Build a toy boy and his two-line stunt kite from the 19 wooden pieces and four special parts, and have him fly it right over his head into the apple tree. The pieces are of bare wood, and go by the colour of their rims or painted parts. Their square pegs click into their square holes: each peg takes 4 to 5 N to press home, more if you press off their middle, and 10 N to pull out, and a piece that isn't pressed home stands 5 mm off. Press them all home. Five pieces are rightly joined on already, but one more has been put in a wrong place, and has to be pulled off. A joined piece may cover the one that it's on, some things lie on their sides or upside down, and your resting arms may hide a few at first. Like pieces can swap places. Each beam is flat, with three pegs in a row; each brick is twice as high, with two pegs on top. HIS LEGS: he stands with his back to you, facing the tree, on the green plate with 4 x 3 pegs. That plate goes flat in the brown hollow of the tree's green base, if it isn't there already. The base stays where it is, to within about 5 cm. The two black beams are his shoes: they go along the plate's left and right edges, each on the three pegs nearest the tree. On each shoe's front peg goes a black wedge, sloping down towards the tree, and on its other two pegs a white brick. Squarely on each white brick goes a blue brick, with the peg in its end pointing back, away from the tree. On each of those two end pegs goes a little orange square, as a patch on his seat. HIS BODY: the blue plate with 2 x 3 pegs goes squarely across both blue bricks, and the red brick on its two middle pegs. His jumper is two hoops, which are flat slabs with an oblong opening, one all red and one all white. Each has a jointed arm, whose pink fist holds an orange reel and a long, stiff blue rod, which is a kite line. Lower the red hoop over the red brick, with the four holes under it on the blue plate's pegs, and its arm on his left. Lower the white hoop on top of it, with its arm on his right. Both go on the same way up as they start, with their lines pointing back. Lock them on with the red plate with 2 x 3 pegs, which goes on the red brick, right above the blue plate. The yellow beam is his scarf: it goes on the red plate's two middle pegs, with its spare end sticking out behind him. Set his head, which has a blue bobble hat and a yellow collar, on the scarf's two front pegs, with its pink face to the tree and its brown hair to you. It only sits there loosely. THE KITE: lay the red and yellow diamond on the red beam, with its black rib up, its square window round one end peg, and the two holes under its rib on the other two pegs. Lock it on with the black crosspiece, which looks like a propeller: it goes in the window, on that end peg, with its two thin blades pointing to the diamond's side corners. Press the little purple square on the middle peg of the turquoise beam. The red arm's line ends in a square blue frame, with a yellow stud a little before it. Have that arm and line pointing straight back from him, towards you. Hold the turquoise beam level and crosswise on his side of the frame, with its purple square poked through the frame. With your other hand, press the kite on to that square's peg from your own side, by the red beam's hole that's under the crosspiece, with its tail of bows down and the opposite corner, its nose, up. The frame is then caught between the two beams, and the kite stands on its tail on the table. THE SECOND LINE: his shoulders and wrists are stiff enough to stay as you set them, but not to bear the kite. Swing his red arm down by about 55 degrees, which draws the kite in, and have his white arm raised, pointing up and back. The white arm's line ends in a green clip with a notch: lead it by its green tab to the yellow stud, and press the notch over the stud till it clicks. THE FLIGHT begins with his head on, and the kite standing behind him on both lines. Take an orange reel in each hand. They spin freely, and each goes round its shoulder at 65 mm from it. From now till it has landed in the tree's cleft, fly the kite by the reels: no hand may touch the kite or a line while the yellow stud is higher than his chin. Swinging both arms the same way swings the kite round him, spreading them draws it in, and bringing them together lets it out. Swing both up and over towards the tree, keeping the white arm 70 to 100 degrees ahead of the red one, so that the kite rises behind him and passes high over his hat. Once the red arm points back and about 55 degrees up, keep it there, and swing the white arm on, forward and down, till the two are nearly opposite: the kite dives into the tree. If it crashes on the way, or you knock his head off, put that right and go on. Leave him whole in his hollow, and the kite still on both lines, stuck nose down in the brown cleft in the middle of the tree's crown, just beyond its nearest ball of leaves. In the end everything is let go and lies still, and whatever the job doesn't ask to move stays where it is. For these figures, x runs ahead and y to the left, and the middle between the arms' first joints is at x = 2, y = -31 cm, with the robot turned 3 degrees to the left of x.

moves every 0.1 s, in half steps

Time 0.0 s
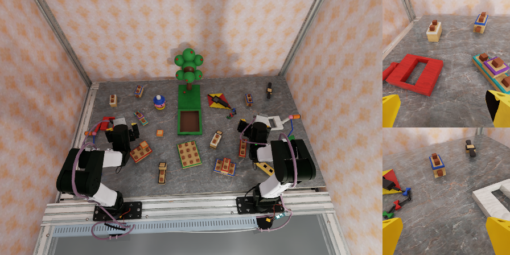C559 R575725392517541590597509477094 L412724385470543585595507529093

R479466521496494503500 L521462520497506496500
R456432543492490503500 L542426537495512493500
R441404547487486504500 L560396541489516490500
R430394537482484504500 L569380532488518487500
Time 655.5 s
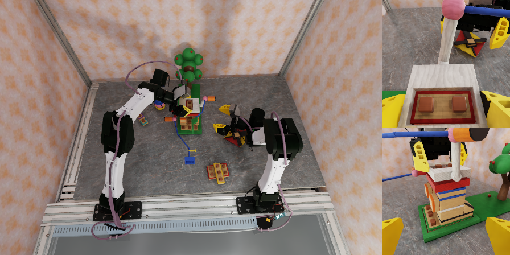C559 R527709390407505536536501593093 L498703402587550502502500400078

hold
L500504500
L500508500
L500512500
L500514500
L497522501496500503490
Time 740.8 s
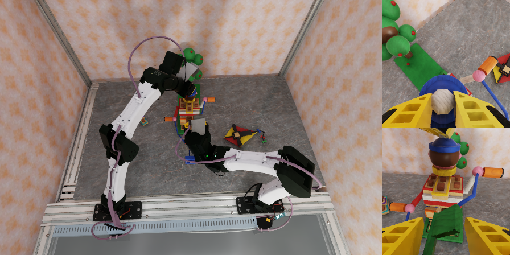C559 R500690370486525596599499515046 L497674405546573550573500432022

L497494492
L497494492
L497494492
L497494492
L497494492
L497494492
L497494492
L497494492
L497494492
L497494492
L499494493
L498494495
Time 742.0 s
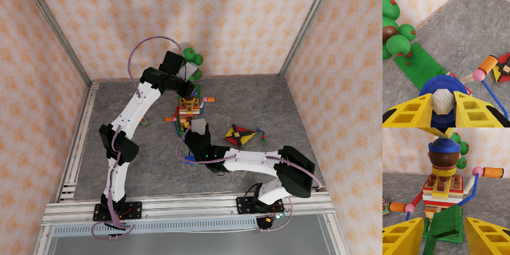C559 R500690370486525596599499515046 L496674405546574549573500432022

L498494495
L500494496
L500494496
L500494496
L500496496
L502496496
L500496496
L500496496
L500496496
L500496496
L500496496
L499496497
L500496496
L500496496
L502496496
L500496496
L503500495
L504502493499504502490
L504502493
L501502494
L500502496
L500502496
L500502496
L500502496
L499502497
L500502496
L500502496
L500502496
L500502496
L500502496
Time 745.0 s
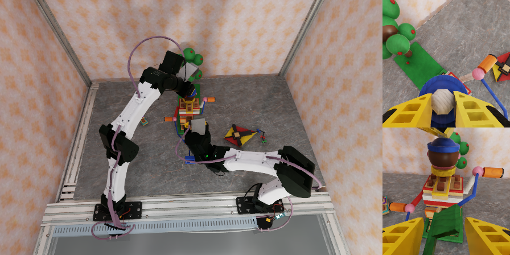C559 R500690370486525596599499515046 L496674404546574549573500432022

L499502497
L499502497
L500502496
L500502496
L500502496
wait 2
L499502497
L499502497
hold
L499502497
L500502496
L500502496
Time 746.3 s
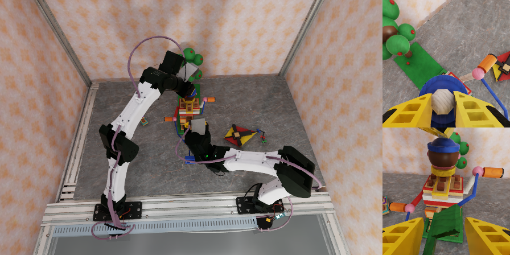C559 R500690370486525596599499515046 L496674404546574549572501431022

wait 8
L502502496
L503502495
L502502496
L502502496
L502502496
L502502496
L502502496
L502502496
L502502496
L502502496
L502502496
L502502496
L502502496
L502502496
L502502496
L502502496
L502502496
L502502496
L502502496
L502502496
L502502496
L502502496
hold
hold
hold
hold
L498502499503500499490
L498506499504500497490
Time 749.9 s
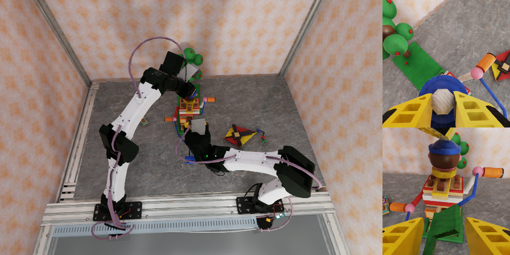C559 R500690370486525596599499515046 L497676404546575548572500431022

L497506496506500496490
L496494496509500496490
L496492498508500497490
L498492499
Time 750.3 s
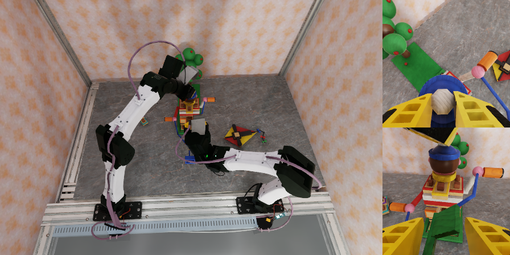C559 R500690370486525596599499515046 L497677403547573550572501431022

L498492499
L498492499
L498492499
L498492499
L498492499
L498492499
